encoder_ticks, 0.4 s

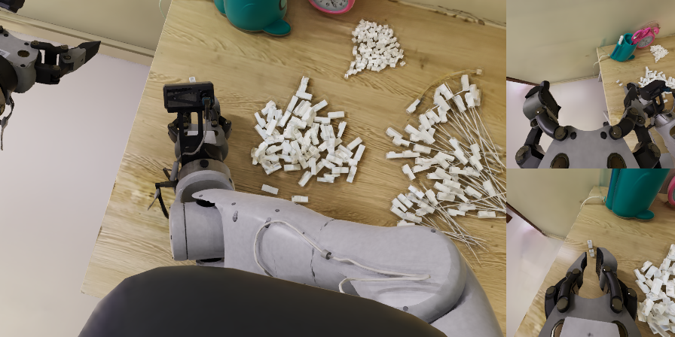R joints -22 -103 -39 -60 46 43 -40, 443 167 50, 81 33 -47, 34 -94 -8, 16. L joints 93 -69 -108 -129 58 -8 -66, 435 336 273, 80 -10 -59, -14 -99 -2, 121. Camera 188 11 1041, 17 4 -98, 25 -97 0
1793,874,1604,1371,2576,2534,1589,16,3110,1261,822,582,2712,1963,1301,121

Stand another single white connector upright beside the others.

1788,979,1775,1215,2671,2622,1543,16,3110,1261,822,582,2712,1963,1301,121
